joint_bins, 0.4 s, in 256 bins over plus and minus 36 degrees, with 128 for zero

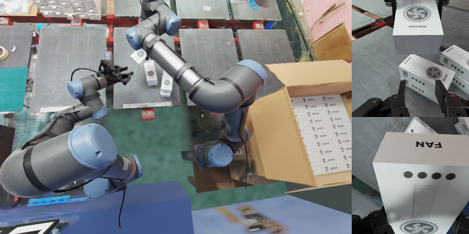R joints -61 -121 -67 -84 108 83, 633 -11 230, -18 26 -95, -82 -57 0, 68. L joints -77 -102 -130 -5 36 51, 566 84 194, 49 -71 -51, -82 -57 0, 40. Camera 79 3 986, 21 -15 -97, -22 -97 11

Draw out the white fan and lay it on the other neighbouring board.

141 136 127 127 97 142 81 128 128 128 128 128 128 115
